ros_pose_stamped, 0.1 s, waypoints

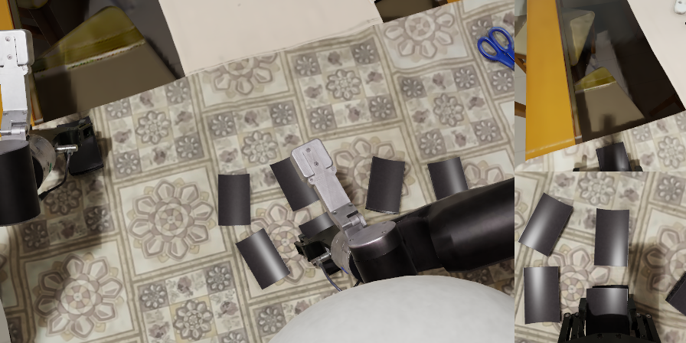R 322 -86 39, 40 10 -91, 24 -97 0, 49. L 541 251 99, 56 -8 -82, -14 -99 0, 69. Camera 110 61 1080, 30 -7 -95, -23 -97 0
right_pose: {position: {x: 0.3221, y: -0.0864, z: 0.0386}, orientation: {x: -0.971, y: -0.118, z: -0.209, w: 0.024}}
right_gripper: {position: 0.0487}
left_pose: {position: {x: 0.5408, y: 0.2505, z: 0.0990}, orientation: {x: 0.952, y: -0.068, z: 0.297, w: 0.019}}
left_gripper: {position: 0.0689}

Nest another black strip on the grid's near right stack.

right_pose: {position: {x: 0.3206, y: -0.0927, z: 0.0385}, orientation: {x: -0.968, y: -0.131, z: -0.212, w: 0.026}}
right_gripper: {position: 0.0357}
left_pose: {position: {x: 0.5416, y: 0.2509, z: 0.0996}, orientation: {x: 0.952, y: -0.069, z: 0.297, w: 0.019}}
left_gripper: {position: 0.0688}
